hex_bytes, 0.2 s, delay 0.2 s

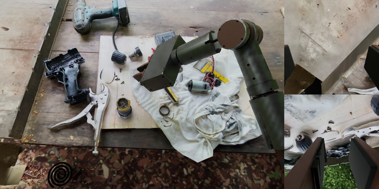R 3 490 287, -62 77 14, -36 -12 -92, 24. L -472 435 216, -1 96 28, 74 -18 64, 72. Camera 599, 1 91 40, 100 -2 0

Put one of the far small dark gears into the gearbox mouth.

8987078D08919EF8DDB04800800800800800800000
